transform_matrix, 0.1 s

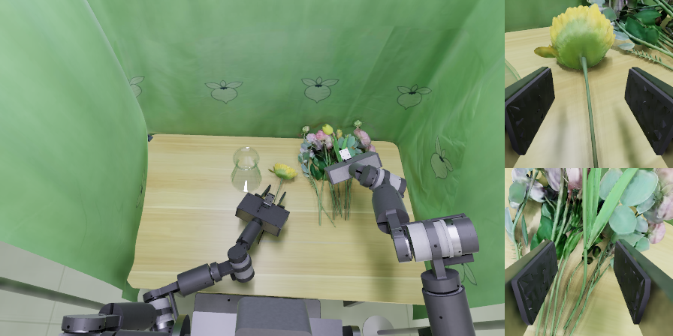R 600 -257 145, 54 -2 -84, 33 -91 24, 41. L 516 -35 55, 83 -38 -41, -41 -91 3, 51. Camera 39 35 1246, 43 1 -90, 5 -100 1
right matrix: 0.774 0.331 0.540 0.600 0.407 -0.913 -0.024 -0.257 0.485 0.239 -0.841 0.145; gripper: 0.041
left matrix: 0.386 -0.407 0.827 0.516 -0.144 -0.913 -0.382 -0.035 0.911 0.029 -0.411 0.055; gripper: 0.051

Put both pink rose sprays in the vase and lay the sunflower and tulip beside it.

right gripper: 0.069
left matrix: 0.386 -0.407 0.827 0.520 -0.143 -0.913 -0.383 -0.037 0.911 0.029 -0.411 0.050; gripper: 0.027
